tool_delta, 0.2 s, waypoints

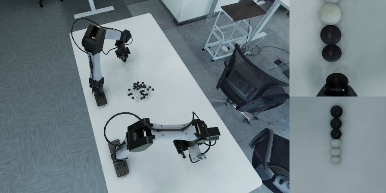R 214 872 194, -1 100 0, -93 -1 -37, 93. L -163 959 871, 2 100 5, 93 -4 36, 14. Camera 994, 0 87 49, 100 0 0

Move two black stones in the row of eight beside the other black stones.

R500500500500500500501 L498496513504497500497
